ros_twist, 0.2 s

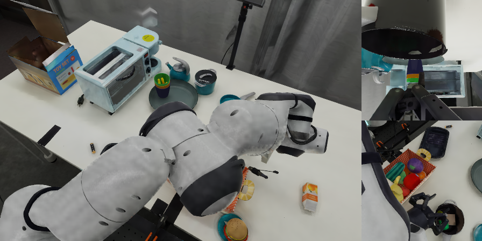R 627 -179 130, 12 86 -50, -99 15 1, 66. Camera 72 -255 871, 53 28 -80, 47 -89 0

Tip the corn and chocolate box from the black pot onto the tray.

twist: {linear: {x: 0.000, y: 0.000, z: 0.000}, angular: {x: 0.00, y: 0.00, z: 0.00}}
gripper: {position: 0.065}
